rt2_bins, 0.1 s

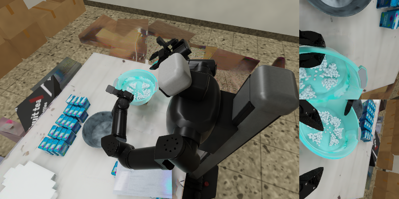R 363 -451 330, 70 26 -67, 34 -94 0, 92. L 465 -181 194, 36 -43 -83, -15 -90 40, 10. Camera 51 429 1182, 19 -55 -81, -94 -33 0

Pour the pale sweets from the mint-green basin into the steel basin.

0 128 128 128 128 128 128 0 138 135 142 133 123 121 255
